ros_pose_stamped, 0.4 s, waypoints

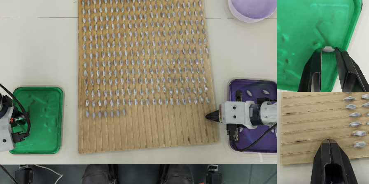R 245 -180 17, 3 73 -69, 100 -1 3, 0. L 221 302 17, -17 -4 -98, -21 98 0, 17. Camera 146 12 721, 22 -1 -98, 2 -100 1
right_pose: {position: {x: 0.2446, y: -0.1798, z: 0.0166}, orientation: {x: -0.649, y: -0.650, z: -0.291, w: 0.268}}
right_gripper: {position: 0.0000}
left_pose: {position: {x: 0.2211, y: 0.3025, z: 0.0171}, orientation: {x: 0.105, y: -0.990, z: 0.011, w: 0.088}}
left_gripper: {position: 0.0174}

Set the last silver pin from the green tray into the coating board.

right_pose: {position: {x: 0.2382, y: -0.1811, z: 0.0078}, orientation: {x: -0.656, y: -0.649, z: -0.275, w: 0.270}}
left_pose: {position: {x: 0.2221, y: 0.3026, z: 0.0217}, orientation: {x: 0.097, y: -0.991, z: 0.007, w: 0.089}}
left_gripper: {position: 0.0091}
